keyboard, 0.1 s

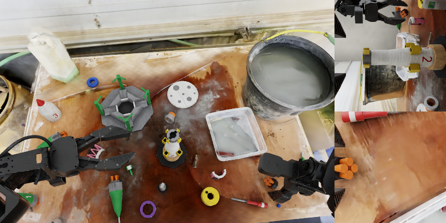R 348 745 99, -2 100 1, 33 0 95, 58. L -97 533 167, 93 23 28, -29 -1 96, 50. Camera 761, 0 90 44, 100 0 0

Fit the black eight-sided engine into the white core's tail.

R> a1 x41
